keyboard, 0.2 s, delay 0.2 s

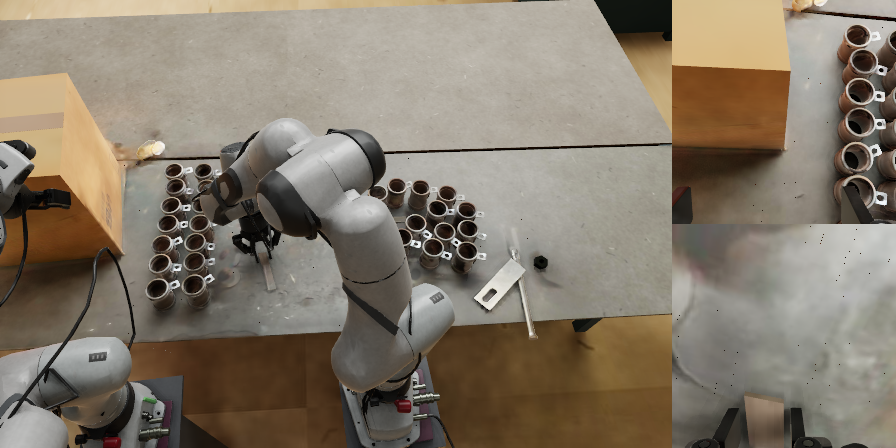R -209 1179 641, 10 94 -32, 95 1 32, 34. L -606 810 557, -6 89 46, 99 -1 15, 88. Camera 1193, 0 84 54, 100 0 0

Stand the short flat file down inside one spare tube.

R> r18 x33
